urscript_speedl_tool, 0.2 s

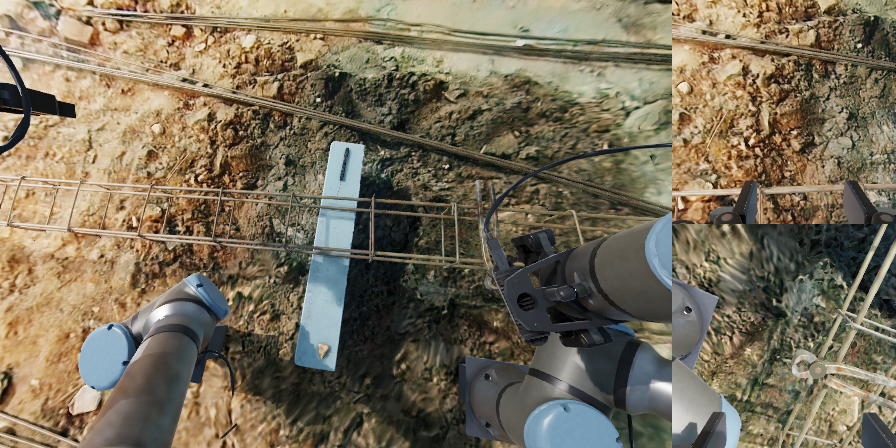R 269 455 35, 14 99 3, -26 1 97, 87. L -467 315 300, 7 87 48, 99 0 -13, 61. Camera 689, -7 95 31, 100 7 0

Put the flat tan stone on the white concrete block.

speedl(in_tool([0.000, 0.000, 0.000, 0.00, 0.00, 0.00]), a=5) # right
rq_move(0) # right
speedl(in_tool([-0.054, -0.193, 0.101, 0.15, -0.11, -0.62]), a=5) # left
rq_move(79) # left
